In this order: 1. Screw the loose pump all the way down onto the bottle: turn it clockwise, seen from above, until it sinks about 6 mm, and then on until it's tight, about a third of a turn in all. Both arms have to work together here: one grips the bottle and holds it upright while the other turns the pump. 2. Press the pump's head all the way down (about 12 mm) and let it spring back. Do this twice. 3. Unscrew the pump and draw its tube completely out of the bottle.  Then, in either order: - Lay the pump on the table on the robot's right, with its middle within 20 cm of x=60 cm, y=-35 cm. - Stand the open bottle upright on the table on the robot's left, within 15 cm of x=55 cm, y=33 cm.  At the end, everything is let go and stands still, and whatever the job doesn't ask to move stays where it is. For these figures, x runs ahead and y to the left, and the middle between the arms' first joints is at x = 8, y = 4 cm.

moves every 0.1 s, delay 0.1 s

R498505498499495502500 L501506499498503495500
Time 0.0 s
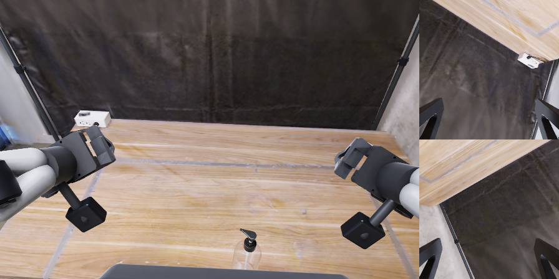C542 R569590333503562578414461534090e601619240 L445590339507562578413542474089e404618249

R497507495498491505500 L503512498495505490500
R492516491496481510500 L507525496490509480500
R489521487494474514500e496515498 L509534494487512473500e509520491
R485526487493470516500e499513503 L510542494483512468500e510522490
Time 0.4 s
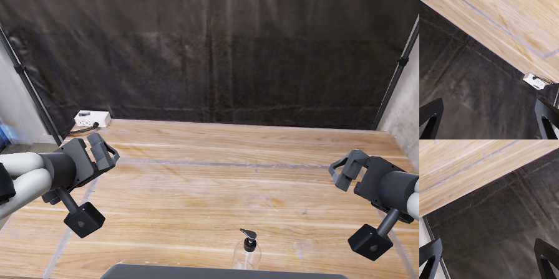C542 R565599330476567570412454514090e601621240 L448601338531569565421557477089e405621246

R481522488495468515500 L513540493483511467500
R473521492496466514500 L518541492482509467500
R466522497496465513500 L519544493479507466500
R458520505498466505500 L525543494478504466500e509517492
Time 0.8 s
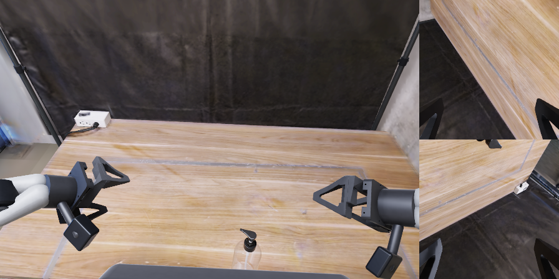C542 R554610327433561542427436478090e604621247 L455619335570561538449579466089e408627242

R452517510501467499500 L527543496477502467500e509519495
R451513511505469488500 L534539496477501469500
R455511513508472481500 L537538499475499471500
R465509508510474474500 L546541498471501474500
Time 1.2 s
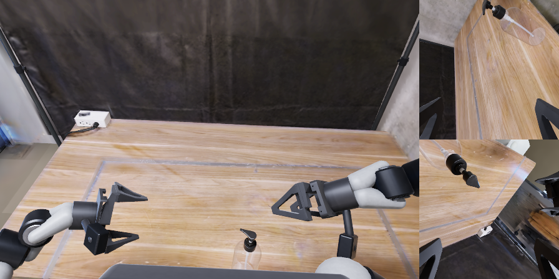C542 R535620331429570511436443449090e609612268 L469637333592534518485575436089e409632241

R471512506510476469500e492432561 L549539499470503477500e492505519
R478515500510476464500e481427557 L551534500467505483500e486501534
R481520497511475458500e467423557 L551526505467506488500
R486525495512474455500e457421553 L546520507469508494500
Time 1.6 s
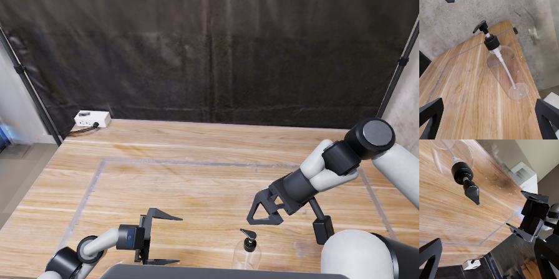C542 R527626331451587499437464431090e607594287 L491653330599512499495537407089e406632251

R490529490512473452500e446418550 L542521506468510498500
R496526490511476457500e447427539 L527512511478507500500
R501521494510480463500e452439529 L518501510488504500500
R504509501509488477500e468461516 L508498509496501500500
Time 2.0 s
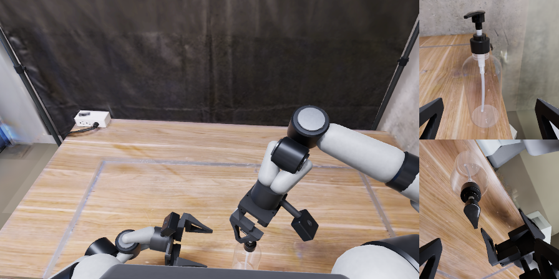C542 R524634327487599495445488417090e598579299 L503660330598510485485503401089e404631266

R499495508506496494500 L503501502
R500496507
R502501503
R501501503
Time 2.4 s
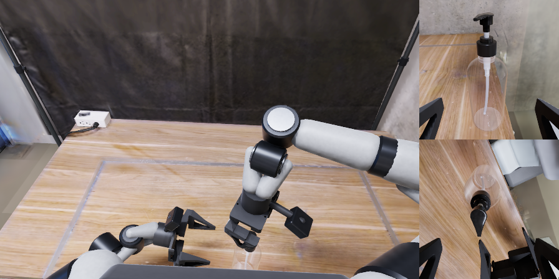C542 R524635328499600500451500413090e591570302 L504660331598510484484501401089e406633267

R501500503
hold
hold
hold
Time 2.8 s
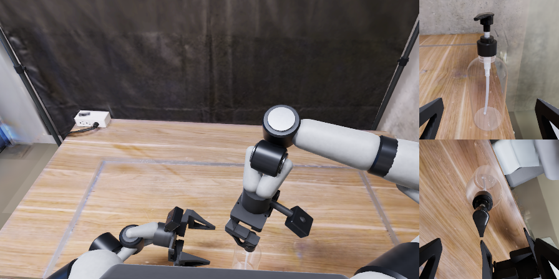C542 R524635328500600500450500413090e591571303 L504660331598509484484500401089e407634267

R502505501501500500492 L506505500
R504510501501500500492 L513509500
R506521501500500500480 L525517500
R507527503500500500484 L534523501
R506534500500500500481 L540528500
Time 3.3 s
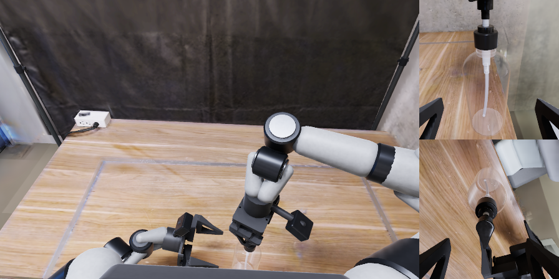C542 R527642329500600500450500413064e593577303 L514668330598510484484500401089e413641267

R503535499500500500489 L540529501
R500531499500500500489 L535525501
R499525500500501501495 L531520501
R497515501 L521511503500499499492
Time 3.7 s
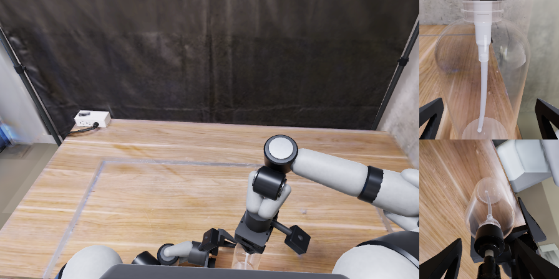C542 R528655329501600500450500414048e594588304 L528681327598510483483500401089e425651266

R498510500 L512505503500499499492
R497504501501499500460e499498501 L505501504501499500460
R498500502501499500460e499493501 L502500503501499500460
R497499499500500501468 L501500502500499500460
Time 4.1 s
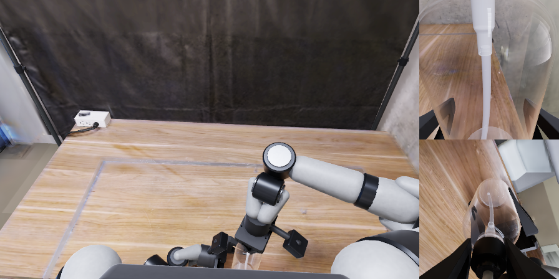C542 R528658329501600500450500413029e595591304 L531682328598509484484499401063e429654267

R497500500501501501471 L500502501500499500460
R497500500501501501471 L500501501500499500460
R497500501500500501471 L500501501500500500460
R497500501
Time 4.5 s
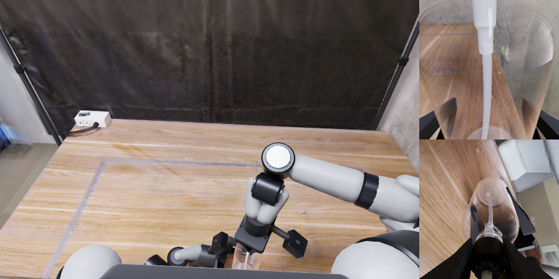C542 R528658329501600501451501413029e595590304 L531683328598509484484500401063e429654267

R498500499
R497499499
R498499500
R498499500
R498499499
hold
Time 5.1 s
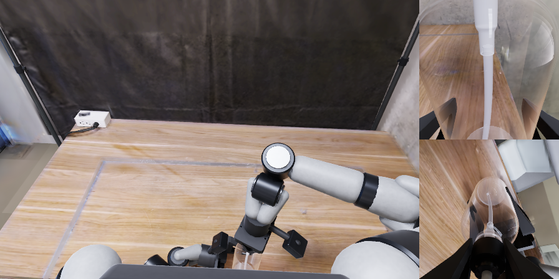C542 R528658329500600501451501413029e595590304 L532683328598509484484500401063e429654267

hold
R499500500500506500504
R499501499500512500500
R501502499500522499500
R502503499500530499500
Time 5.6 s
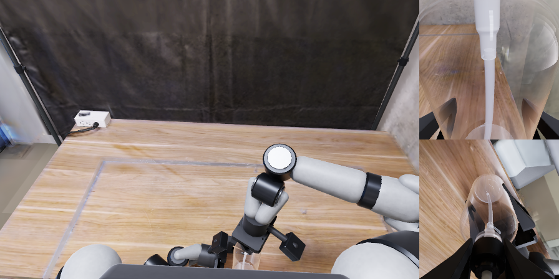C542 R527658329499600501436500423029e596586301 L531683328598509484484500401063e429654267

R502503499500533499500
R503504500501534499500
R503504500501535498500
R504504500500535498500
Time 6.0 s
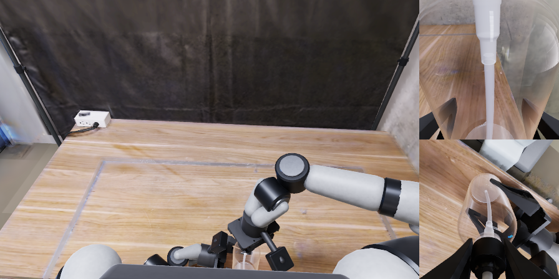C542 R526659329499600501407499463029e599580295 L531682328598509484484500401063e429654267

R503502500500535499500
R504501499500537499500
R504501498499538499500
R504501499499538499500
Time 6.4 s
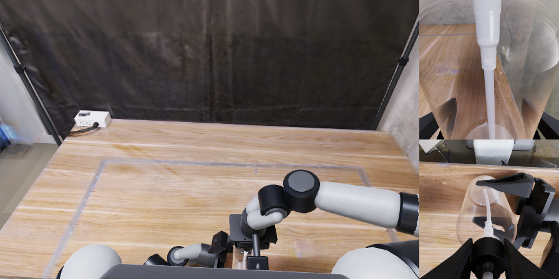C542 R526660329500600501401499515029e601579290 L531682328598509484484500401063e429654267

R503501499499539499500
R503500499499539499500
R502500499499536499500
R502500499499535499500
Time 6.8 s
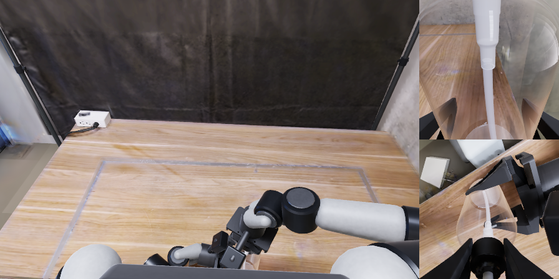C542 R526660329500600501425499566029e602579288 L532682328598509484484500401063e429654267

R501500498499530499500e492499510
R501500498499526500500e491497512
R499499499500518500500
R499500500500512500500
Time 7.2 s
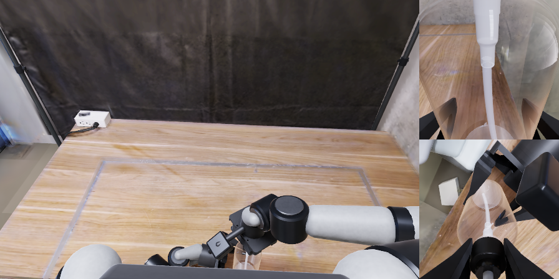C542 R526660329500600500455500589030e600580292 L532682328598509484483500401063e429654267

R500500499500505500520
R500499500501501500520e496489501
R501492500500498500513e497480497
R504485500499496499500
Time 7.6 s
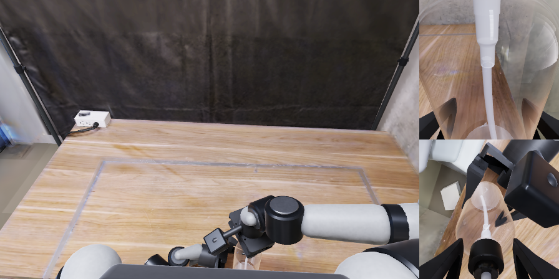C542 R525659329499600500458499591049e599577292 L532683328598509484483500401063e429654267

R504472501500485499500
R506463499499477499500
R506467498499479498500e501467474
R508479498499485498500e498473481
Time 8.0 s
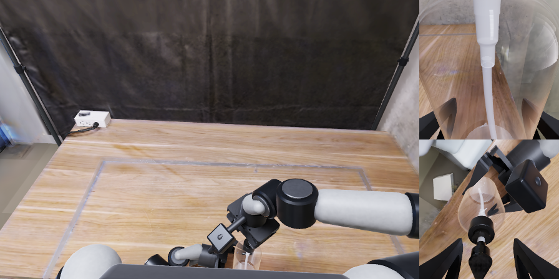C542 R525646330499600502435498576049e599569286 L532683328598509484483500401063e429654267

R506491498499493498500
R506497499
R504501498
R504502497
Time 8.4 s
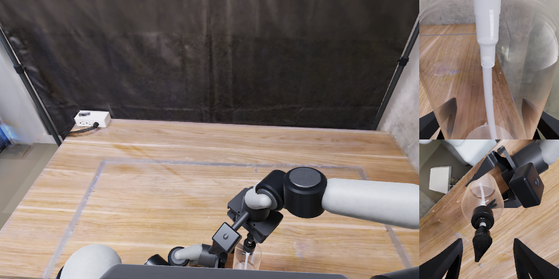C542 R525643330499600502429498571049e599564283 L532683328598509484483500401063e429654267

R505502497
R505501497
R504501497
R502501498
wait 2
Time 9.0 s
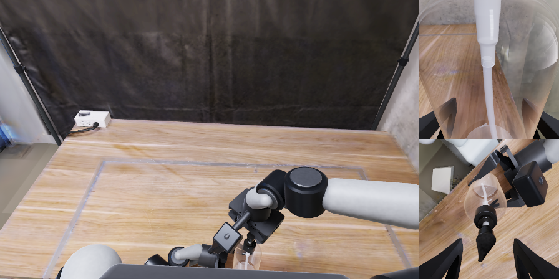C542 R526644330500600501430499571049e599563283 L532683328598509484483500401063e429654267

hold
R502500500500500500460
R504500500500500500460
R503501500500500500466
R501503500500499500487e494489497
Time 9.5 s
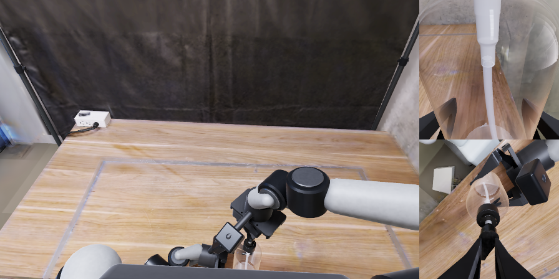C542 R527644330500600501430500572007e599563282 L532683328598509484483500401063e429654267

R500509501e492489501
R497511504
R496512504
R496510503
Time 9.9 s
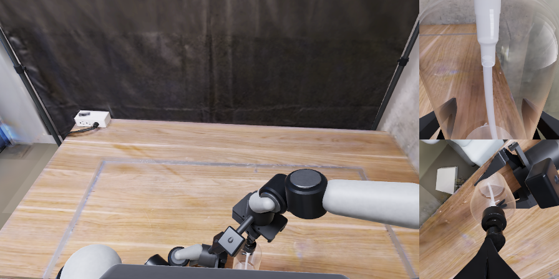C542 R528648329502600499430502571000e597560282 L532683328598509484483500401063e429654267

R496506503e495497504
R497505502e496496502
R498505502
R498505501
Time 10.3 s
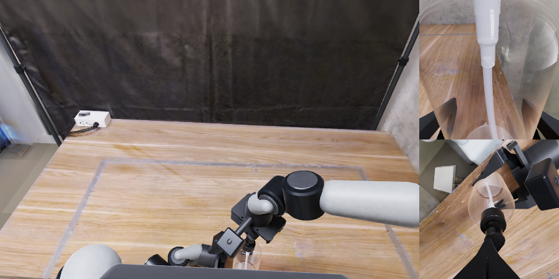C542 R528648329502600500430501571000e596560283 L532683328598509484484499401063e429654267

R499505502
R499505502
R499505502
R499505501
R499505501
R499505501
R499505501
R499505501
R499505501
R499497501
R499489501
R498484502
R498483502
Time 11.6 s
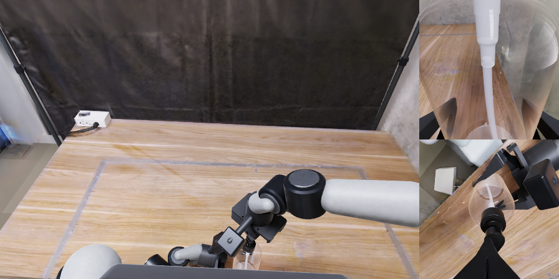C542 R528646329501600499430501572000e596559282 L532683328598509484484500401063e429654267

R499490502e494487494
R499497501e492488496
R498508504
R495515503
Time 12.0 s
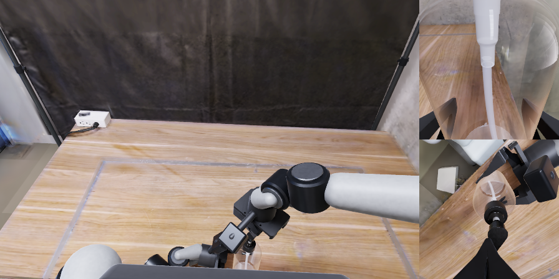C542 R529643329501600499431501572000e594555280 L532683328598509484484500401063e429654267

R497516501
R497512502
R497507502e495497504
R497504502e495496502
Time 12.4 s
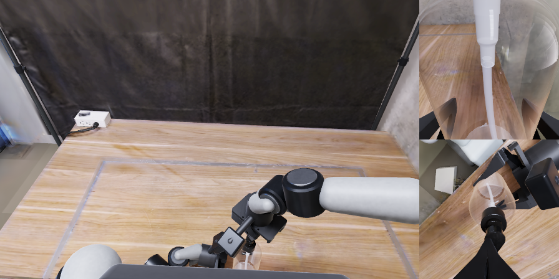C542 R528648329501600500430501571000e594556282 L532683328598509484484500401063e429654267

R498503501
R498503501
R498503501
R498503501
R498503501
R498503501
R498503501
R498503501
R498503501
R498503501
R498503501
R498497501
R498491501
R497487500
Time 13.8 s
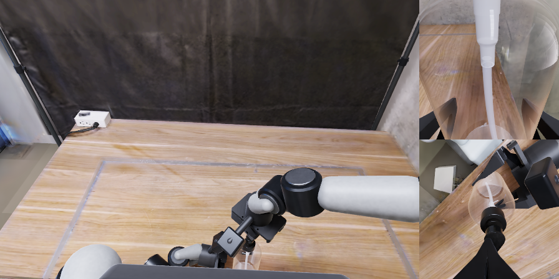C542 R528647329501600500430501572000e593555282 L532683328598509484484500401063e429654267

R498486501
R499491501501500501540
R499497501501500501540e496494497
R497498500500499500539e496495499
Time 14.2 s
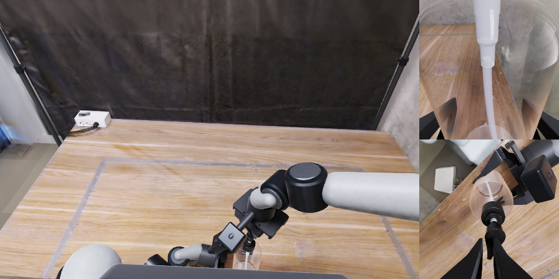C542 R528644329501600499431501572031e593554280 L532683328598509484484500401063e429654267

R497499502501499500518
R496499502501499501506
R497498503
R498498502
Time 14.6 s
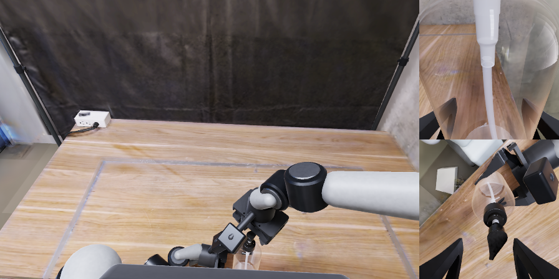C542 R528644329501600499431501572049e592553279 L532683328598509484484500401063e429654267

R498499501
R498505501
R499511501
R500522500
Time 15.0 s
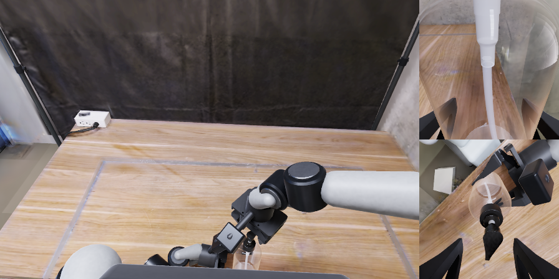C542 R527645330500600501430499571049e592554281 L532683328598509484484500401063e429654267

R502532499
R501533498
R501529499
R501520500500500499494e494504512
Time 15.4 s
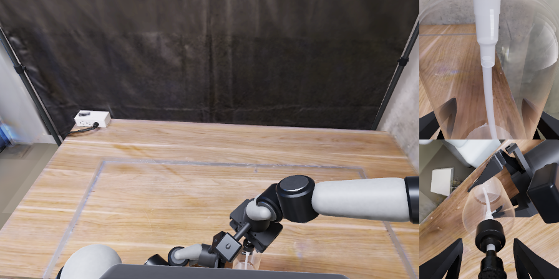C542 R527656330500600500430499571049e591557287 L532683328598509484484500401063e429654267

R502513499500500499494e494500508
R501505500500500500460
R501501501500501500460
R502501500500501499470
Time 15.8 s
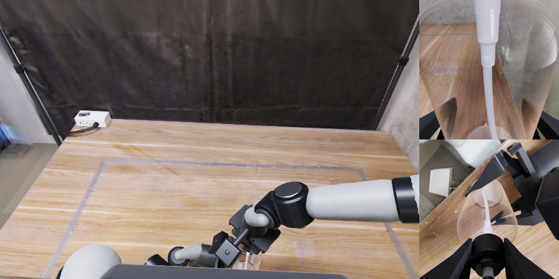C542 R527659329500600500429499571030e590558290 L532683328598509484484500401063e429654267

R502501499500501499471
R502501499500501499471
R502501499500495500490
R502501499500490500490
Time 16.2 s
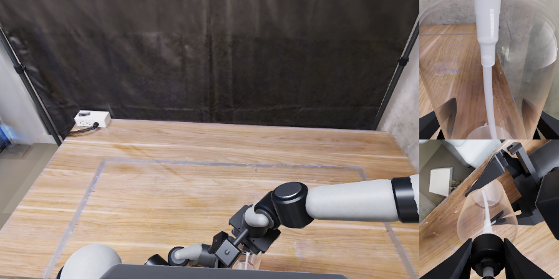C542 R527659329500600500429499570030e590558290 L532683328598509484484500401063e429654267

R501501499500478499490
R501501499500469499490
R502501500500464499490
R502501500500462499490
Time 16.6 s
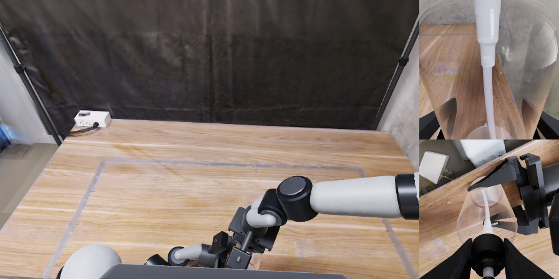C542 R527659329499600501406499535030e589557290 L532683328598509484484500401063e429654267

R501500501500462499490
R500500501500462499490e500511512
R500500501500461499490e502514513
R500501500500462500490
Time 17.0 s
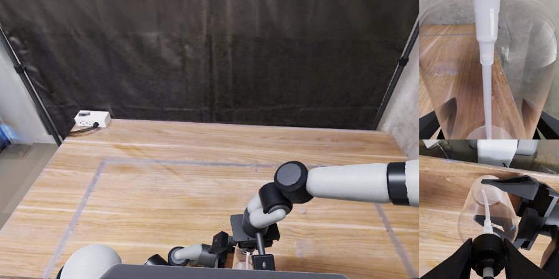C542 R527659329500600500402500479030e588559294 L532682328598509484484500401063e429654267

R501499499500462500490
R500496500500462499490
R500492500500466499490
R500489500500470500490e506518509
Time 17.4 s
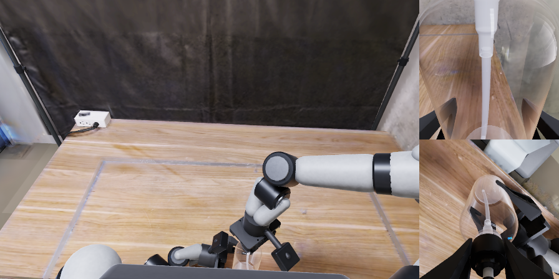C542 R527658329500600500423500436030e587561298 L532683328598509484484500401063e429654267

R500478501501483500490e508508501
R501472500500496500490
R502459499500508499490
R499447503501517500490
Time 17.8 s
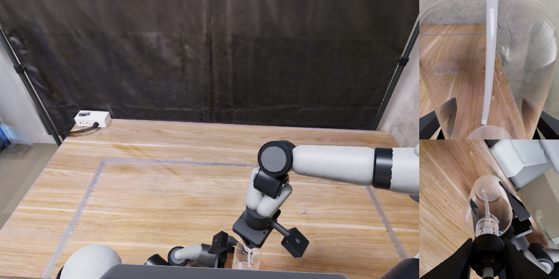C542 R526646328499600498435498424030e587559296 L532682328598509484484500401063e429654267

R501443505502523499490
R503443506503525498490e490463463
R501443506504524498490e490469464
R501447506503523499490
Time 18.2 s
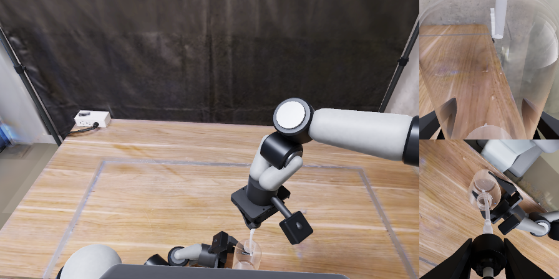C542 R526626328499600498416498446030e583546286 L532682328598509484484500401063e429654267

R502462505503517499490
R502474504503511498490
R502489501501505498490
R503497502
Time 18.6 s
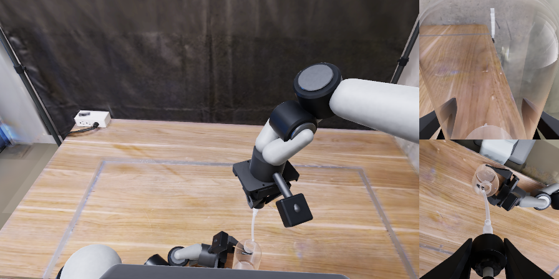C542 R526611329499600500406499466030e579538276 L532682328598509484484500401063e429654267

R502501502
R502501502
R502501501
R502500501
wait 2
